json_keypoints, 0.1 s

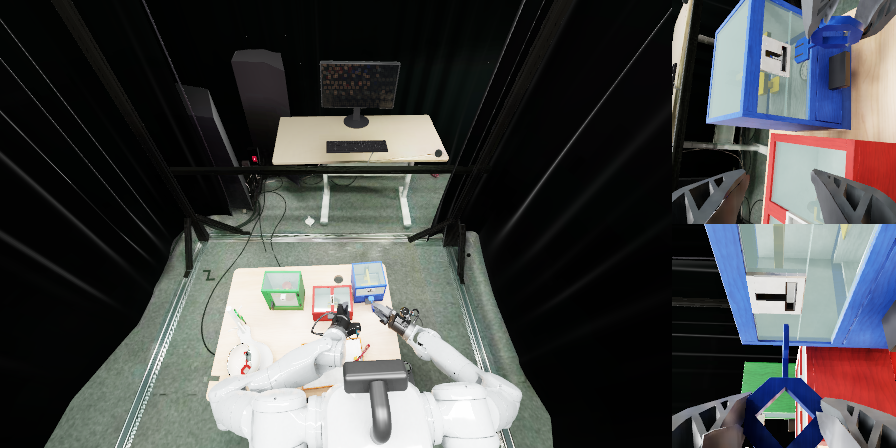R 423 -94 120, 64 77 0, 0 0 -100, 40. L 403 22 179, 80 -30 -52, -57 -8 -82, 35. Camera -57 72 1274, 64 -1 -77, -3 -100 -1
{"right": {"points": [345.9, -185.7, 119.9, 422.9, -93.7, 149.8, 423.0, -93.7, 89.9]}, "left": {"points": [306.9, 57.8, 242.1, 387.0, 20.0, 156.5, 418.4, 24.3, 201.9]}}

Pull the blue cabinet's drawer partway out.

{"right": {"points": [346.1, -185.8, 120.1, 423.2, -93.8, 130.0, 423.2, -93.8, 110.0]}, "left": {"points": [312.2, 31.5, 215.6, 398.5, -3.1, 135.8, 423.7, -3.1, 178.4]}}
